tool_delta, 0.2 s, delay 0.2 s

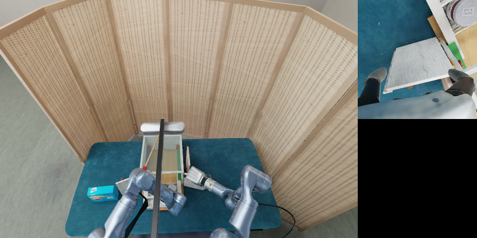R 99 1059 488, 7 97 24, -87 -6 49, 94, tips 8 76 137, 1 157 143, -13 85 74, -31 81 76, -47 82 64. L -154 1023 464, 4 98 20, -72 -11 68, 66, tips -13 80 128, 0 136 149, 13 71 73, 29 75 69, 47 77 66. Camera 1283, 1 73 69, 100 -1 0

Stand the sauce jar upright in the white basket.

R456457486502500501506t500501500i500499500 L494506557495499486456t500500500i500500500l500500500
